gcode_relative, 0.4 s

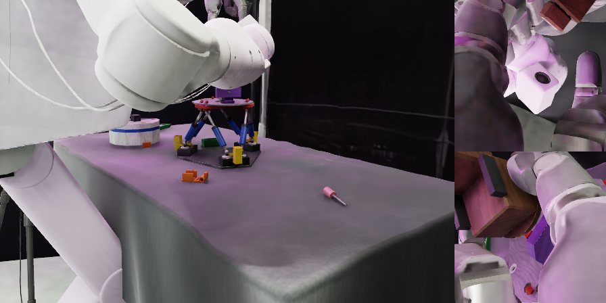R 383 -94 281, 82 51 24, 53 -85 -2, 29, tips -50 -78 196, -49 -117 196, -27 -78 95, -8 -80 90, 11 -87 79. L 383 -84 339, -20 -24 -95, 53 -84 11, 49, tips -55 65 196, -54 126 196, -30 81 94, -8 84 90, 10 90 79. Camera -225 -891 267, 58 78 -22, 80 -60 0

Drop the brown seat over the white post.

T1 G91 G1 X0.0 Y0.0 Z0.0 A0.0 B0.0 C0.0 S0.0
T2 G91 G1 X-0.2 Y-1.5 Z-10.7 A0.0 B0.0 C0.0 S52.4
